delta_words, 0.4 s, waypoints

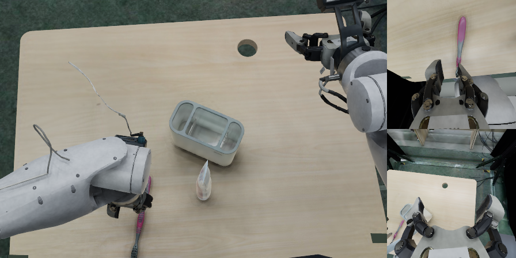R 226 760 462, -19 55 81, 98 2 21, 126. L -132 1011 189, -3 100 -8, 99 2 -14, 34. Camera 1057, 0 94 34, 100 0 0

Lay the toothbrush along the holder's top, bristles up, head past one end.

L right 21 down 18 away 6 tipright 1 close 1
